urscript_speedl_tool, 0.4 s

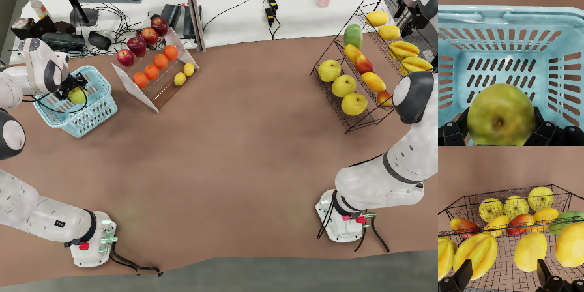R 670 693 784, 7 100 1, -19 0 98, 84. L -673 964 681, -10 99 12, 73 -1 69, 79. Camera 1158, -2 92 40, 100 2 0

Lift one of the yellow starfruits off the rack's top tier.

speedl(in_tool([-0.019, -0.049, 0.000, 0.09, 0.00, 0.46]), a=5) # right
rq_move(17) # right
speedl(in_tool([-0.063, 0.075, -0.082, 0.05, -0.04, -0.21]), a=5) # left
rq_move(143) # left
